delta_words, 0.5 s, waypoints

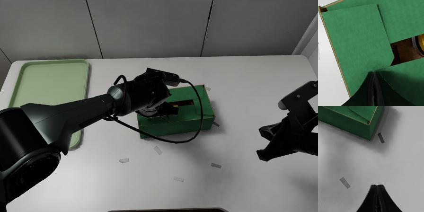R 246 484 232, -30 81 50, 85 -1 53, 0. L -37 594 354, -11 94 33, 98 16 -14, 0. Camera 698, 0 85 53, 100 0 0

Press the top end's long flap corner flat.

R right 0 tipaway 0 L left 6 up 10 away 3 tipnear 1 tipleft 1
